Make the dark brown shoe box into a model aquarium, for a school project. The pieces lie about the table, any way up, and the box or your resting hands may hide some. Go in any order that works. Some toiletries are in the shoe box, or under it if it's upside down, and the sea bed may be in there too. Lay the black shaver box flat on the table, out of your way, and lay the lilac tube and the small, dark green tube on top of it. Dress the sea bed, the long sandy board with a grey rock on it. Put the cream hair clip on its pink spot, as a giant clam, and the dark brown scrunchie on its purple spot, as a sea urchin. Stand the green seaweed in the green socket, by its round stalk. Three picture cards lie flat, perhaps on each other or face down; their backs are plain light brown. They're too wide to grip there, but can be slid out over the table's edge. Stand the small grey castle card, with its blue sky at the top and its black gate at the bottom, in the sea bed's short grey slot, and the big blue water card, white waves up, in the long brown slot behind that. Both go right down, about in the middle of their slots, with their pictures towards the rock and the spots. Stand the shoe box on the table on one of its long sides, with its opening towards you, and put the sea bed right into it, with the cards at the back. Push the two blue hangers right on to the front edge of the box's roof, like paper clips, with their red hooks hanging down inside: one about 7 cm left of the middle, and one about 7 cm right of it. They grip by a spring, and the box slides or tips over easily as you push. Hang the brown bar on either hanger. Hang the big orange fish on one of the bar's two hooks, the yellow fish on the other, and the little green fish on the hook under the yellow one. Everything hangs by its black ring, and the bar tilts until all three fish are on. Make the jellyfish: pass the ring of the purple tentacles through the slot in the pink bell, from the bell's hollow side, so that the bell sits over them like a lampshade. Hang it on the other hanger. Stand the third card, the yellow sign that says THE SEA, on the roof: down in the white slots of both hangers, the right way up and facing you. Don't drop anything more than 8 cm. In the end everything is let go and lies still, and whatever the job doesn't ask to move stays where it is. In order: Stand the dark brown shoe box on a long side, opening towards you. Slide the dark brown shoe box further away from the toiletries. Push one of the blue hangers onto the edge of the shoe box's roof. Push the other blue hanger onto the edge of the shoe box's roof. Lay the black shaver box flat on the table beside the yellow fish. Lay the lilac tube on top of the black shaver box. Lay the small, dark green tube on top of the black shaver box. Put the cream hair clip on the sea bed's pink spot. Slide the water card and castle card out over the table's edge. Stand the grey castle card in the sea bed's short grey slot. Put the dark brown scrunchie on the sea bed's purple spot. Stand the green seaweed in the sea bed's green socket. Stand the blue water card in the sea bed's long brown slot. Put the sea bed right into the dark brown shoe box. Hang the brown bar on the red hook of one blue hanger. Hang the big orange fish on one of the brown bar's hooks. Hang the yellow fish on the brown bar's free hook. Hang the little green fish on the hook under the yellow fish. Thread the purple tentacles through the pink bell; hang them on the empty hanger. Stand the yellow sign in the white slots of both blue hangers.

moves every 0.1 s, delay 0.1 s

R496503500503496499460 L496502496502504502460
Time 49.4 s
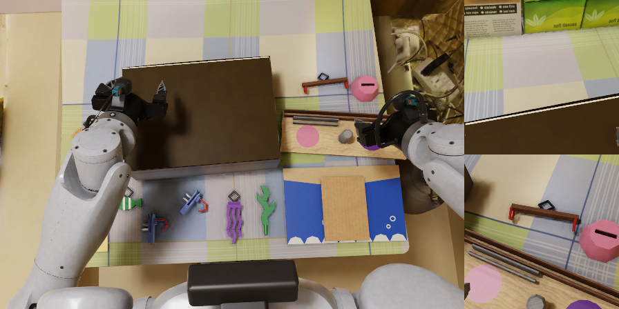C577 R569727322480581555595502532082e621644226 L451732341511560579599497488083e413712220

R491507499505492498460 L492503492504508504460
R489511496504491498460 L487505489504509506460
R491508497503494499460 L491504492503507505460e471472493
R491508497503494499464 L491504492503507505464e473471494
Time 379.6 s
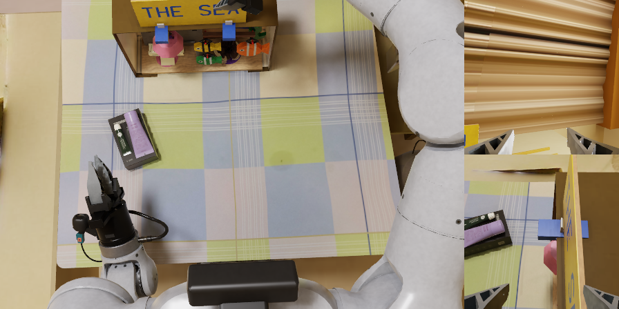C577 R489686361436577497495500600039e560622293 L436707295483449584495415448029e450702173

done
